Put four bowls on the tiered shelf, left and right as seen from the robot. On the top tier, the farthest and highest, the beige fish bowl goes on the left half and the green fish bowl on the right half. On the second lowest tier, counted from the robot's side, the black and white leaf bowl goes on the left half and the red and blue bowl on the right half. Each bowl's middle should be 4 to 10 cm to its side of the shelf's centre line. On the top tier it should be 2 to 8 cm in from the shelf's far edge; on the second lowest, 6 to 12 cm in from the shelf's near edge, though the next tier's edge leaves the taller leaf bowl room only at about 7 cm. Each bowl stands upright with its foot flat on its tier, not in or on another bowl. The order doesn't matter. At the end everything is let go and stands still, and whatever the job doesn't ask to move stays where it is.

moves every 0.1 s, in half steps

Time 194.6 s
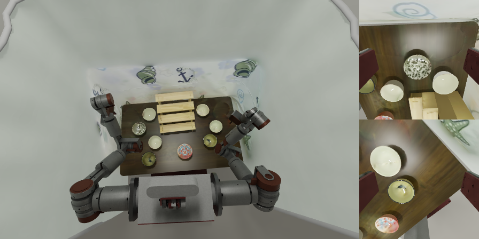C571 R595791334502600501573500431085e564779293 L379789347498600501495499600084e407772297

L504514500502506500500e502510490
R508504498 L516548503506522496500e510532466
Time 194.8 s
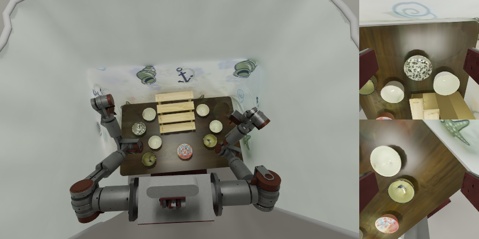C571 R595791334502600502573500432085e563779293 L380792347498600502499498600084e408775295

R508504498 L530592497512538493500e515558433
R506502498 L543622486516548491500e521576399
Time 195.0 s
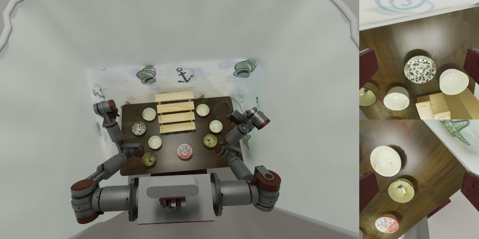C571 R595791334502600502573500432085e563779293 L382803346502600508514492599084e409781287

L557636473521554489500e526580375
L566632461523556489500e526576359
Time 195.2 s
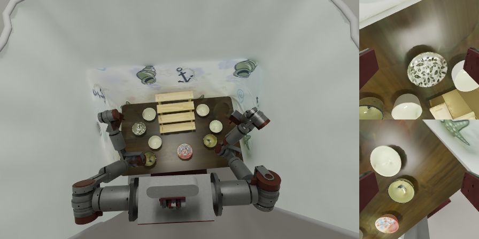C571 R595791334502600502573500432085e563779293 L386814344506599513529486595084e411788277

L566616453525550489500e527560357
L560592451523540489500e524544367
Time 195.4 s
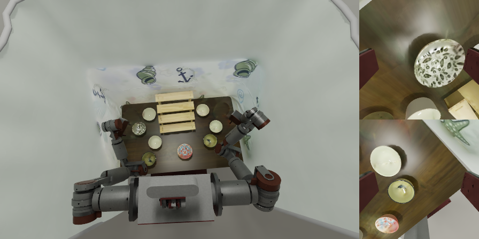C571 R595791334502600502573500432085e563779293 L394829338514597521549474584084e414795259

L550566456518530491500e519528395
L531536471512518495500e513514435
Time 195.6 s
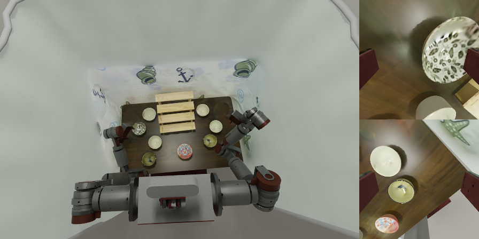C571 R595791334502600502573500431085e564779293 L397834335519595525555469578084e415798250

L517512489504506498500e507504474
L508502500
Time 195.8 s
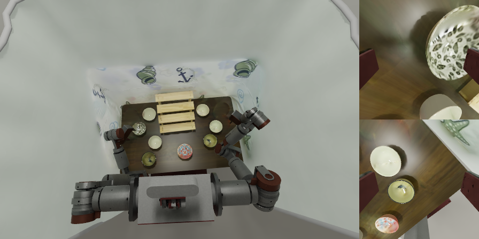C571 R595791334502600502573500431085e564779293 L399836332520595526557467576084e415798246

L506498504
L506498504
L506498506
L506498504
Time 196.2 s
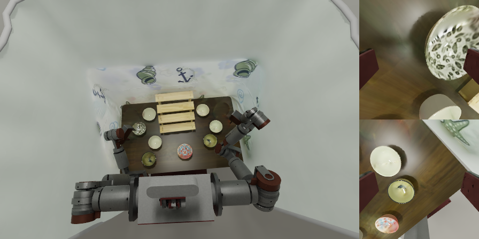C571 R595791334502600502573500431085e564779293 L399836333520594526557467576084e415798246

L504498502
hold
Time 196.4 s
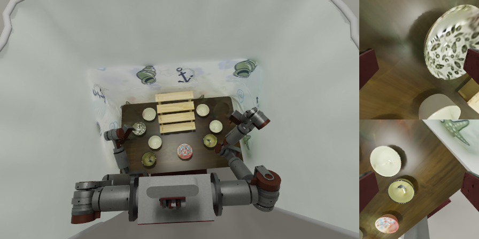C571 R595791334502600502573500432085e564779293 L399836333520594526557467575084e416798246

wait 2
R496508500500496498500e496506490
R484534497500486496500e492522466
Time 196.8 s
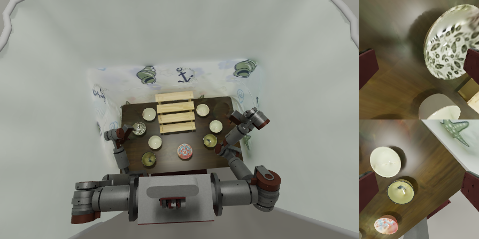C571 R595793335503600502574499433085e563780291 L399836333520594526557467575084e416798246

R466568490502474496500e485542429
R441596481502464498500e479554395
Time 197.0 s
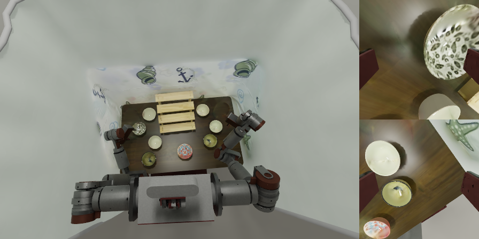C571 R590801334505600504581498442085e562785283 L399836333520594526557467575084e416798246

R411616470504458502500e474556367
R380626453505454512500e469550344
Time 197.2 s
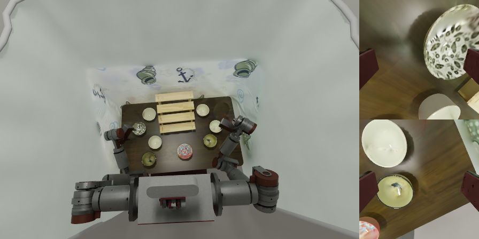C571 R580813331502600507590501456085e559791268 L399836333520594526557467575084e416798246

R349624431505454522500e470538332
R326610410505458530500e470520328
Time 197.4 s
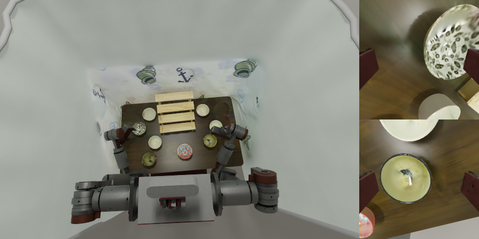C571 R563826324492599509595510472085e556794251 L399836333520594526557467575084e416798246

R319586396502466536500e472504333
R325560390500476538500e473488351
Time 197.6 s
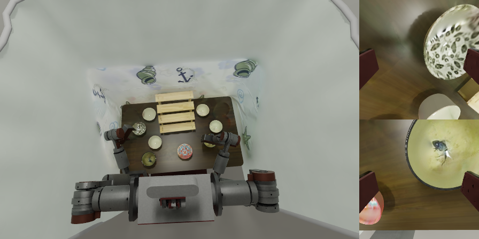C571 R544834313477597508596524483085e553794234 L399836333520594526557467575084e416798246

R344534399500484536500e478480373
R382516419499492530500e484480403
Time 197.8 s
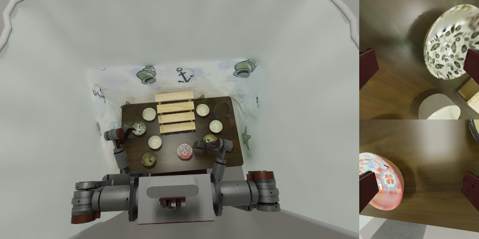C571 R529836303465593507593535487085e551792222 L399836333520594526557467575084e416798246

R430506449497496520500e491486444
R473502479500498508500e495494480
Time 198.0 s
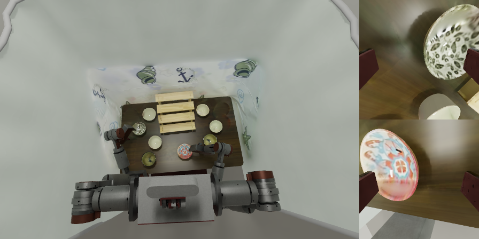C571 R524837299460591505591541488085e550791217 L399836333520594526557467575084e416798246

R494500496
hold
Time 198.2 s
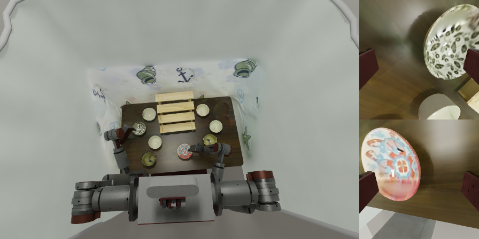C571 R523837299460591506591541488085e550791217 L399836333520594526557467575084e416798246

hold
hold
R496508498500500500460 L510506500500496500460
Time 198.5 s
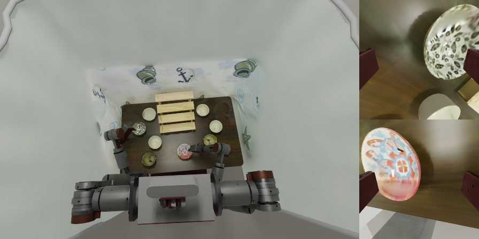C571 R523837299460591506591541488085e550791217 L399836333520594526557467575084e416798246

R492516496500500500460 L516512503500490500460
R488520495500500500475e540518496 L518516503500488500476e483510475
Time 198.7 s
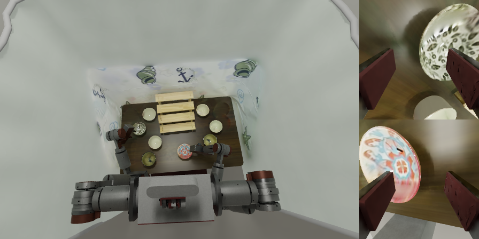C571 R523839299460591506591541488050e550791216 L401836334519594528554466577049e418798246

R488520497500500500493e554524500 L516520503500488500493e467514470
R496522498 L508524502500490500500
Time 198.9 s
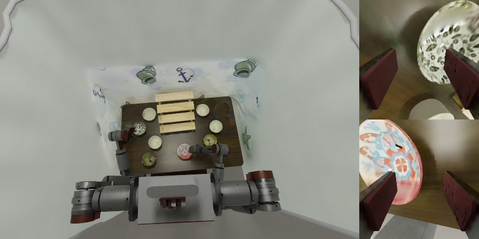C571 R521841297459591505590541488046e556793215 L402838334518594529550466580045e414800243

R492520500 L506524504500490500500
R490520500500500500492e540516508 L506524506500488500495e471510481
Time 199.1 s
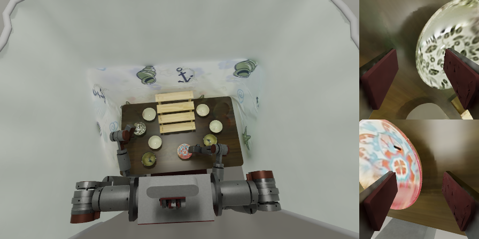C571 R519843297459591506590541488043e558794215 L404841335517594530546466582043e414800241

R490520500498500500493e554522510 L504524506500488500495e455512480
R494522502500498498490 L500526504500496502490
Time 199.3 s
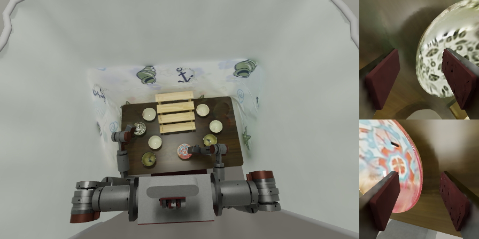C571 R519845297459591505590541488040e562796215 L404843336515594530543466584041e410801239

R494520504500500500491 L502524506500500500491
R494516500500500500487e530510505 L504520506500500500487e452508494
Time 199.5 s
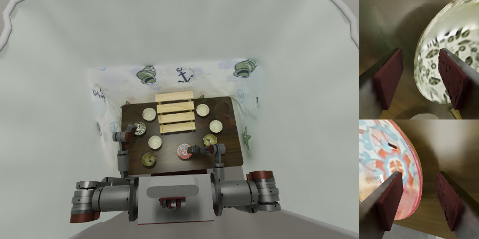C571 R517848297459591505590541488030e564797216 L405846337516594531542466584031e408801238

R494514500500500500490e538512510 L504518504500500500489e440510491
R500510502500498500473 L498512500500502500473
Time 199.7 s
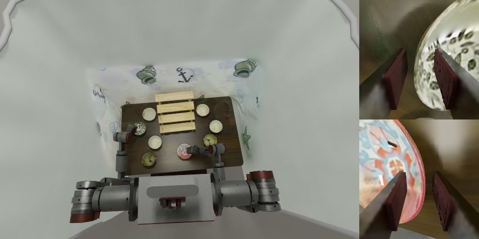C571 R517849297459591505590541488017e567798216 L404847337515594531543466584016e403802237

R500502502500500500476 L498502500500500500476
R500500502500500500493 L500500500500500500493
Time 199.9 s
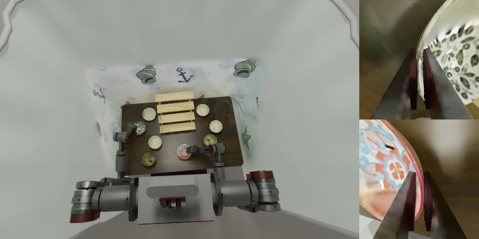C571 R517849298459591505590542488006e567798217 L405847338516594531543465583004e402802237

R500500500500500500495
R500500500500500500495
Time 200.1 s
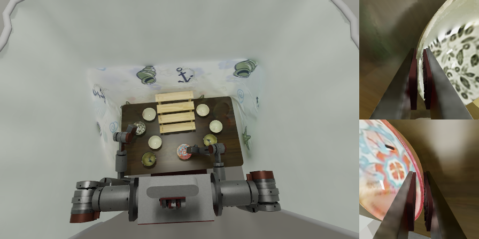C571 R517849298459591505590542488006e567798217 L405847338516594531543465583004e402802237

R500500500500500500495
R500478500 L500476500
R500454500 L500452500
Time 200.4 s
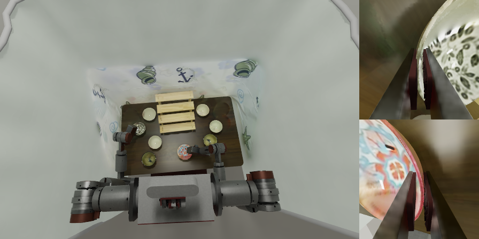C571 R517847297460591504591541488006e567798218 L405845336516594530543466584004e402802238

R499430524498512500495 L526428503e491498532
R500416544494524500495e483506563 L552412506500496500498e498496544
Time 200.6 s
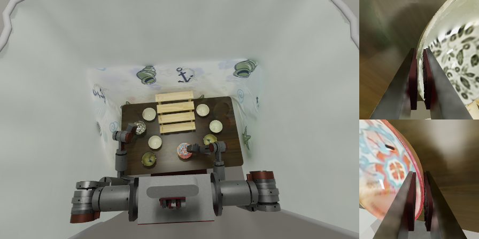C571 R517841298460591504590540484006e565798220 L407839336516594529542467584004e402802240

R497422568494528500495e486506587 L572420509
R500436580496526498495 L586430512
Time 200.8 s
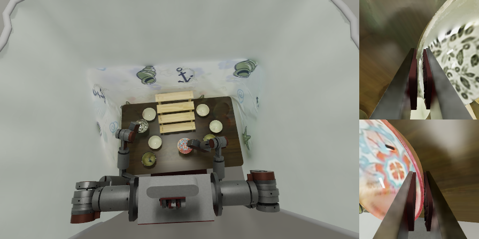C571 R517831307461592507587539471006e563798231 L416829338515594530541467585004e405801246

R498438586496528498495 L594432512500498500497e530488549
R498440586494528498495e483490607 L592432512e520486555
